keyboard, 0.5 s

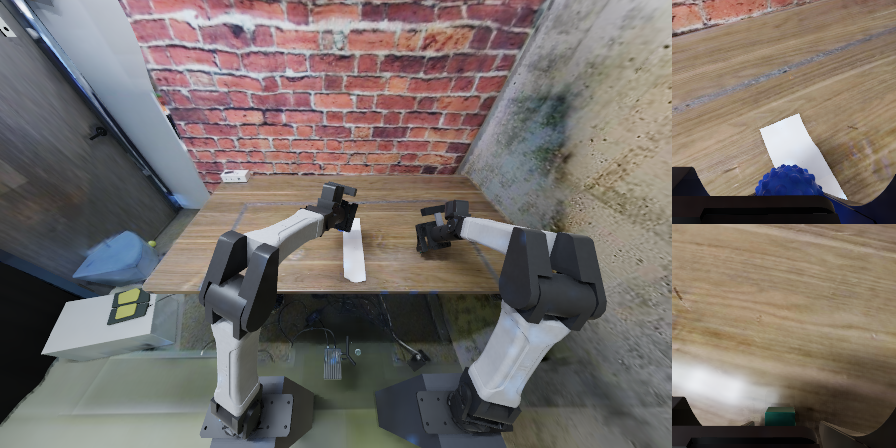R 352 605 450, -14 82 55, 97 1 23, 60. L 21 515 501, 34 59 73, 91 1 -43, 53. Camera 624, 0 72 70, 100 1 0

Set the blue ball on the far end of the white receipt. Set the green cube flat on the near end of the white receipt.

R> x1 L> x6
